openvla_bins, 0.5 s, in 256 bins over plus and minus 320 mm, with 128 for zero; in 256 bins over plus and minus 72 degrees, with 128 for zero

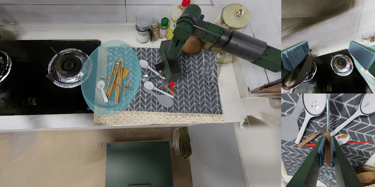R 115 -98 681, -3 29 96, -20 -94 28, 11. L -374 -138 304, -6 -79 61, 94 16 31, 86. Camera 682, 3 -29 -96

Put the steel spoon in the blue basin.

133 117 99 128 128 128 0 128 128 128 128 128 128 255
